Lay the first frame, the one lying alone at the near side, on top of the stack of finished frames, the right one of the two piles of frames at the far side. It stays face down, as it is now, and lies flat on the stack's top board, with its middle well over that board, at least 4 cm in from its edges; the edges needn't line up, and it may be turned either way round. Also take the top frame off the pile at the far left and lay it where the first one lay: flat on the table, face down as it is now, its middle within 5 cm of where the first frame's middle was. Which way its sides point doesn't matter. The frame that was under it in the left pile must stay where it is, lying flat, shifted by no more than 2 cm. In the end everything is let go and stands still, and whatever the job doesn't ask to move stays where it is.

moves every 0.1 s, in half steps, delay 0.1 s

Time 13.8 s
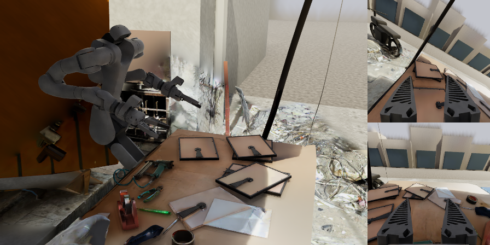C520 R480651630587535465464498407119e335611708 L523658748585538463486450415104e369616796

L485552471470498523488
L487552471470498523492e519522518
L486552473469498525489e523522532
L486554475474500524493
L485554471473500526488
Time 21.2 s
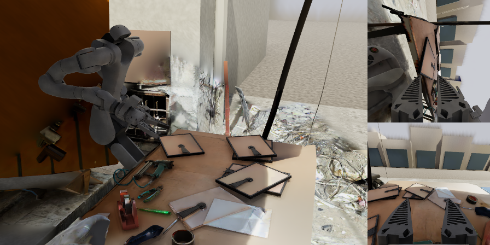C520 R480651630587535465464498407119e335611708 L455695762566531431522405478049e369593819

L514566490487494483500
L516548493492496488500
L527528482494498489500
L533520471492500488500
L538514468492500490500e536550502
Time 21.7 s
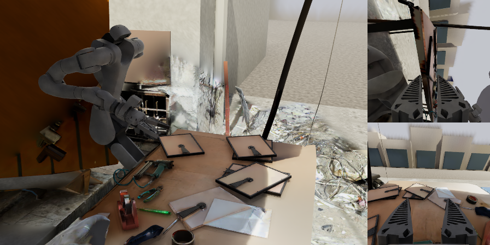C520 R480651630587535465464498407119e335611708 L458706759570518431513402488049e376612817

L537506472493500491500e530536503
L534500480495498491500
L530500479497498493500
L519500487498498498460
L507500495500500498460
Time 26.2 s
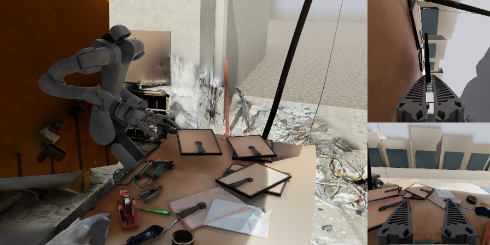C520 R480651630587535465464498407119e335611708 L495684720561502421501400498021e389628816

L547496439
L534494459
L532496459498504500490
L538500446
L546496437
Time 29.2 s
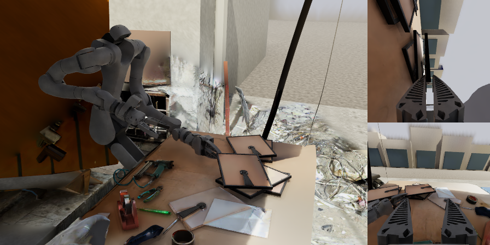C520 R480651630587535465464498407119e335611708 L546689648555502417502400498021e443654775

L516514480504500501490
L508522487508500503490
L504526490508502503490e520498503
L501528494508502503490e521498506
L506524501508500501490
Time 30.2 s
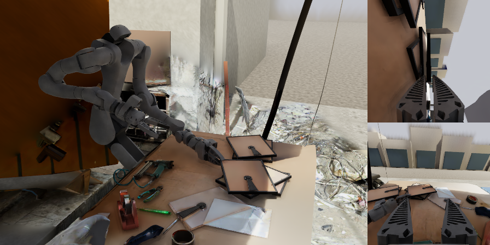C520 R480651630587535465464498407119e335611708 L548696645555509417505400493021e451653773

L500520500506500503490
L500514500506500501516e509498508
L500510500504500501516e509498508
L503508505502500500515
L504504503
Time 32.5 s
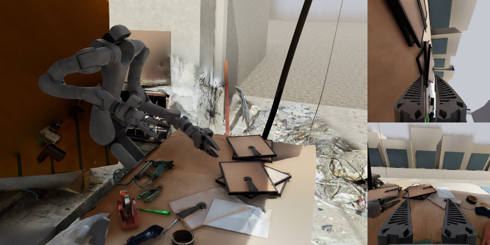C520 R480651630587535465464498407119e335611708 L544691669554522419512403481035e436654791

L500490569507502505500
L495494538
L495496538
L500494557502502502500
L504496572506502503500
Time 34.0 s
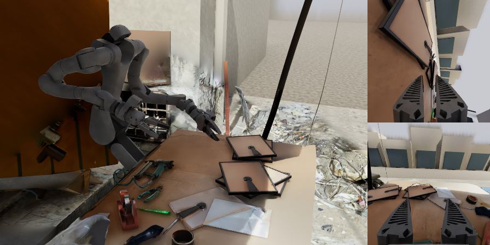C520 R480651630587535465464498407119e335611708 L550689711551532420517405472040e434646813

L508504556
L512506569504502503500
L503504539
L508506538
L513506555500502502500
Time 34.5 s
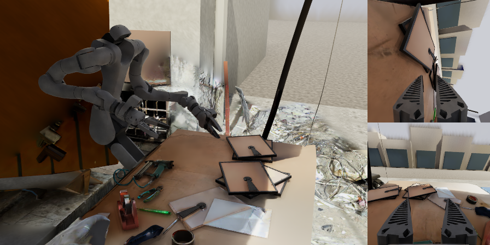C520 R480651630587535465464498407119e335611708 L553690723550535421517406470040e436642819

L519504568502502502500
L510500538
L510500538
L512502549500502500500
L513504553
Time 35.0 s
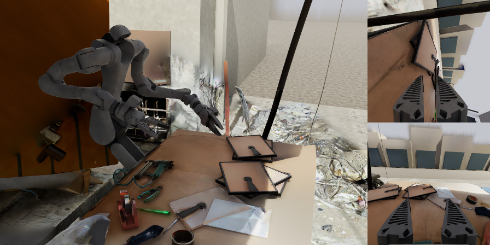C520 R480651630587535465464498407119e335611708 L557691738549536421518407469040e440638825

L511502543502502500500
L504504523
L503502517
L504502521
L506502523502502502500e515480519
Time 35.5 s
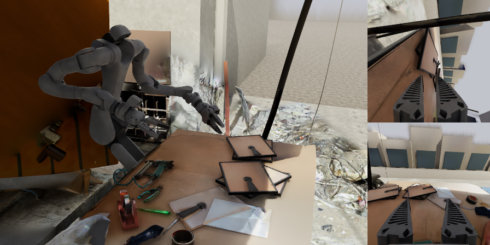C520 R480651630587535465464498407119e335611708 L558692745548537421518407468040e444635828

L503502517e515478519
L504500513
L504502513
L502502511
L503502509
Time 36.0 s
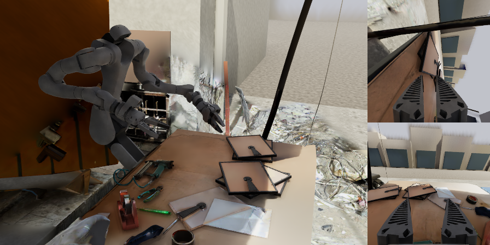C520 R480651630587535465464498407119e335611708 L560692749547538420519407467040e446631831

L501502508
L499502506e506484513
Le504486511
L501502504
hold
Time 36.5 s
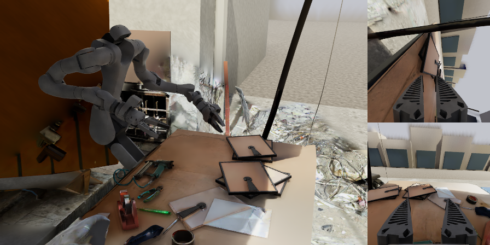C520 R480651630587535465464498407119e335611708 L560692751547538420519408467040e446630831

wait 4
L500500486502492500500
L503500472502486500500
L500502453500476500500
L502502440498470500500
L500500431496466499500
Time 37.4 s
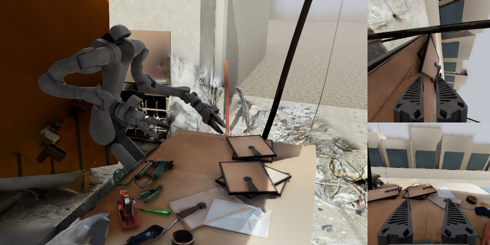C520 R480651630587535465464498407119e335611708 L561692744557539427523408469040e438635827

L502504429498464500500
L502500456498474502500
L507516473498482502500
L511542471502484500500
L517544473500490500500
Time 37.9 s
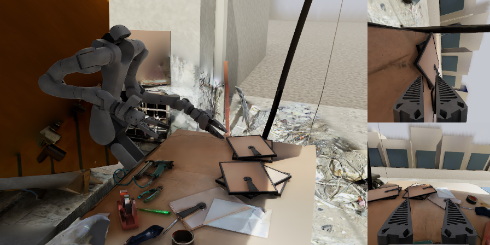C520 R480651630587535465464498407119e335611708 L561696730571538441530408476040e424646813

L523538482
L527526484
L529512483
L529502483
L528500480
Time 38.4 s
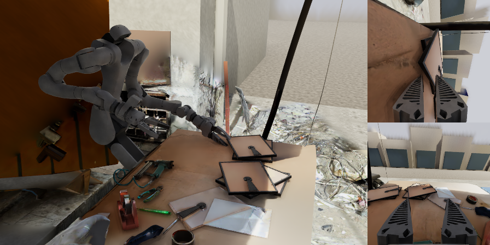C520 R480651630587535465464498407119e335611708 L566703725573538443531408477040e429649806

L525500482
L525500482
L518500491502500498460
L509500497502500498460
L502502500502500500471
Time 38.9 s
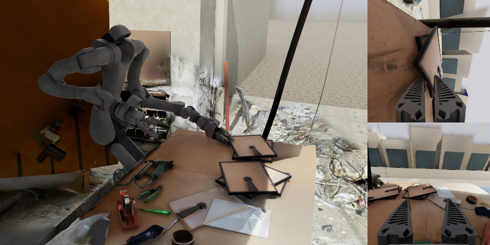C520 R480651630587535465464498407119e335611708 L571703721573538443530407477029e434650804

L500504500502502500471
L500504500502502500471
L498496502499500496490
L498490502493500491490
L496480501487500483490
L495476503483500479473
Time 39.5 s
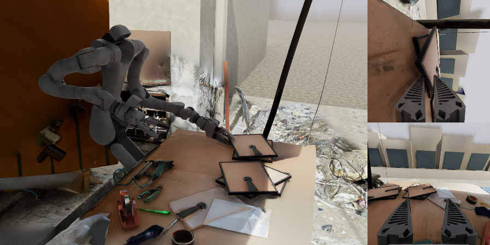C520 R480651630587535465464498407119e335611708 L572700721575531442525405481026e433650804

L492472501483502479476
L491470494483502479478
L490466490483502479480
L494456489482500477480
L501468494488500486480
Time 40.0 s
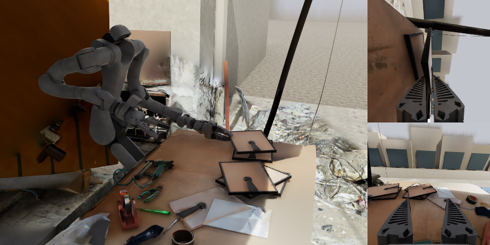C520 R480651630587535465464498407119e335611708 L569693721578508439506400495021e433650804

L504486499495500495490
L504488501e497502493
L502488500e495502493
L502486498
L502486498
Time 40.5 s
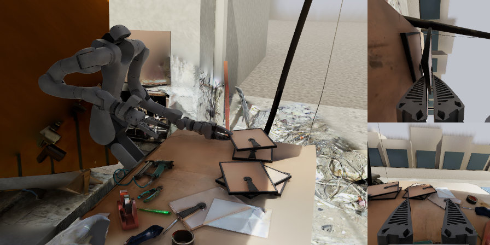C520 R480651630587535465464498407119e335611708 L569692720579504439503400498020e434651802

L502490498
L500492498
L500496500
hold
hold
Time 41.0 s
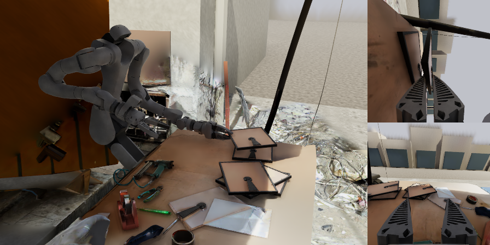C520 R480651630587535465464498407119e335611708 L569691720579502438502400498020e434651802

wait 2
L480496497
L461492491
L440498496
L429504502
L430508504
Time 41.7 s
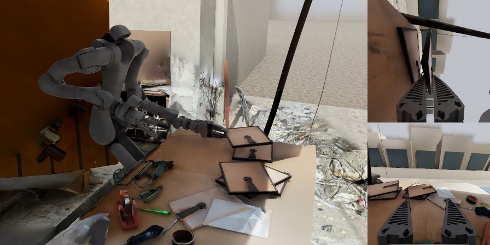C520 R480651630587535465464498407119e335611708 L561688719579501438501400500020e426650803

L430506508504502503490
L425506511
L423510513
L446510509
L446508507
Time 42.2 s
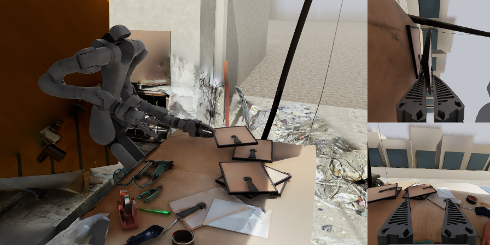C520 R480651630587535465464498407119e335611708 L544689721578503437502400499020e412645807

L435504509502502498490
L425510509
L448510507
L446508507502502502490
L435504509
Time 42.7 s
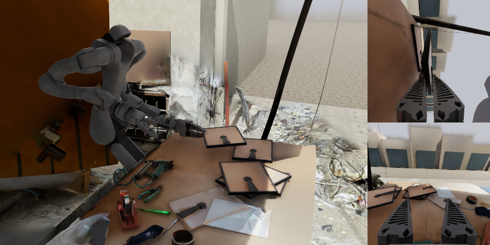C520 R480651630587535465464498407119e335611708 L530689723577502436502400499020e403640809

L423510509504504503490e449470503
L446510507
L446508505
L434506505
L423508509502504500490
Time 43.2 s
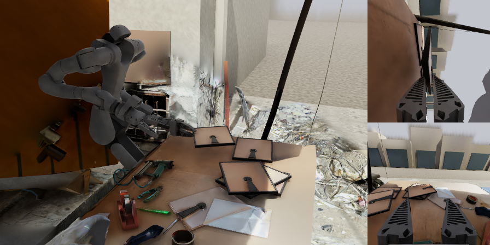C520 R480651630587535465464498407119e335611708 L515689725576503435503400498020e393634810

L448508509
L448516507507502505490
L442522508509502508490
L439526510509502508490
L452520508507500505490
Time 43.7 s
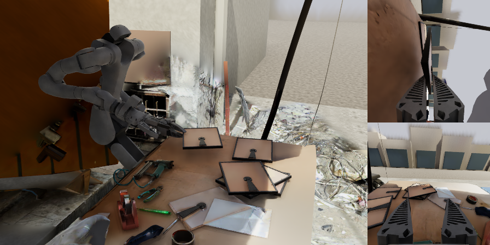C520 R480651630587535465464498407119e335611708 L501692727574508433506400495020e386627813

L468524507510500510490
L481530505514500515490
L485528505514500515490
L489516504508500510490
L496514501509500508490
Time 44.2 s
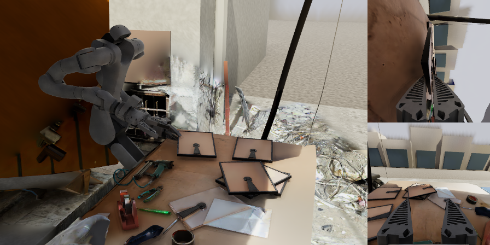C520 R480651630587535465464498407119e335611708 L495698729573522435516402485020e381621813

L498516500508500510490
L496520501510500512490
L491526503512500512490
L491524505508500510490
L491526503508502510490
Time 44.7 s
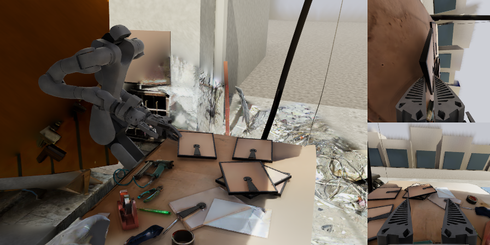C520 R480651630587535465464498407119e335611708 L496699728572529437521404481022e379619813

L491528503510502512490
L489526502510500510490
L489522504507500507516
L489522504505502505516
L491518503504502503515
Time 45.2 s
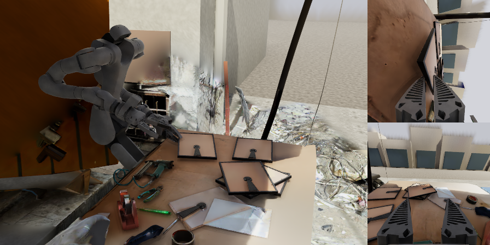C520 R480651630587535465464498407119e335611708 L495701728570535438526406477030e378619813

L494510501
L496506501
L496506499
L496506499
L498506500
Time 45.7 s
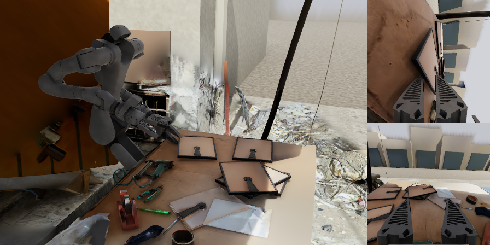C520 R480651630587535465464498407119e335611708 L495702729569536438527407476038e378619813

L498504500
hold
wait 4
L500500502505500505500
L497500504509500508500
L495494503510500512500
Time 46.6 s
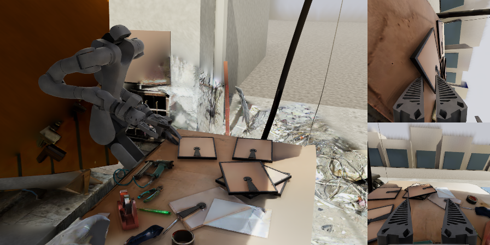C520 R480651630587535465464498407119e335611708 L494703729568540439529408473039e378618813

L493494503513500519500
L488492510515500519507
L483492515513500517507
L472488521512500514512
L467484527510500512509
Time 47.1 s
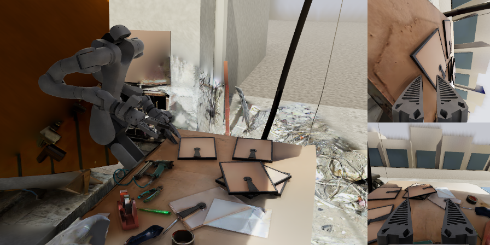C520 R480651630587535465464498407119e335611708 L492702731562556445541417461046e374612813

L472458523503500507527
L479432515498500500523
L482432509496500497529
L484438507496500499520
L489466504498500500510
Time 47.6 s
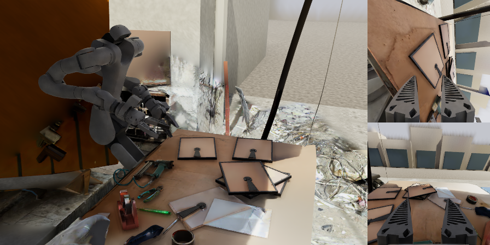C520 R480651630587535465464498407119e335611708 L487690736561558446543419460086e369601815

L492490501
hold
hold
hold
hold
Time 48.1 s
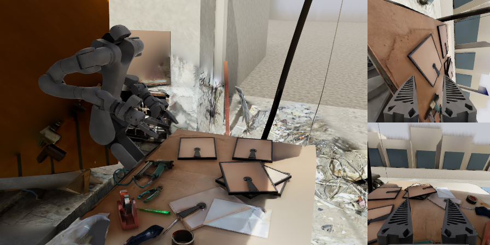C520 R480651630587535465464498407119e335611708 L486687736561558446543419461091e367597815

hold
hold
hold
hold
hold
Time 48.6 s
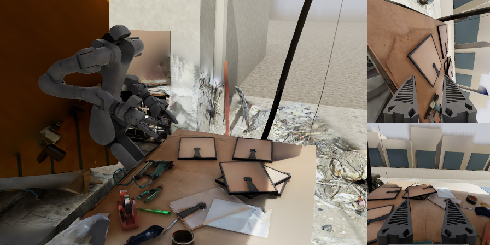C520 R480651630587535465464498407119e335611708 L486687736561558446543419461091e367597815

hold
hold
hold
hold
hold
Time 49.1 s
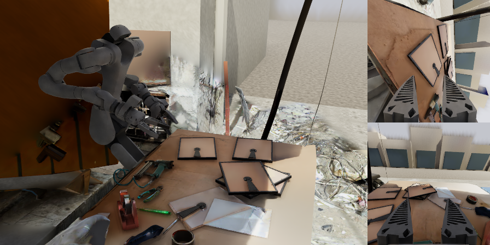C520 R480651630587535465464498407119e335611708 L486687736561558446543419461091e367597815

done
